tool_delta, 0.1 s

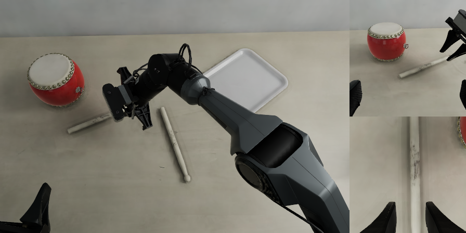R -139 564 329, -56 83 6, -41 -34 85, 32. L -281 443 92, 8 28 96, 100 -3 -7, 100. Camera 620, 0 88 47, 100 0 0

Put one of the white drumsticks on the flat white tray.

R499503503500500500499
